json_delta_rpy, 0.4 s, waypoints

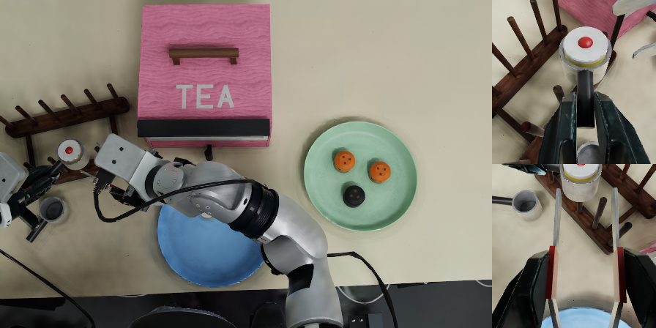R 294 137 134, 30 64 -71, 91 -42 1, 50. L 296 256 111, 62 -51 -60, -63 -77 0, 12. Camera 93 -53 930, 27 1 -96, 4 -100 0

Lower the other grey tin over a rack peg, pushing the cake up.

{"right": {"position": {"x": 0.1, "y": -0.1, "z": 0.0}, "rotation": {"roll": 0.0, "pitch": 0.0, "yaw": -0.1}, "grip": 0.55}, "left": {"position": {"x": 0.0, "y": -0.2, "z": -12.7}, "rotation": {"roll": 0.0, "pitch": 0.0, "yaw": 0.4}, "grip": 0.00}}
